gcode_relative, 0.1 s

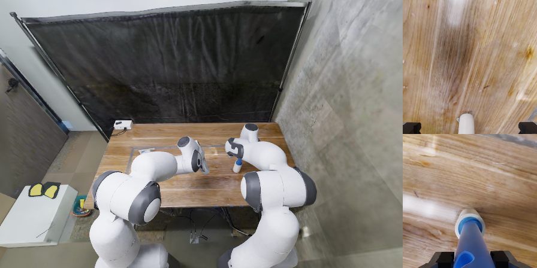R 556 -295 196, 0 -1 -100, 27 -96 0, 29. L 502 -51 217, 11 -41 -90, 97 26 0, 77. Camera -52 6 1165, 64 -3 -77, -4 -100 2

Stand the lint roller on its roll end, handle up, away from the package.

T1 G91 G1 X0.0 Y0.0 Z0.0 A0.0 B0.0 C0.0 S19.6
T2 G91 G1 X0.0 Y0.0 Z0.0 A0.0 B0.0 C0.0 S77.9
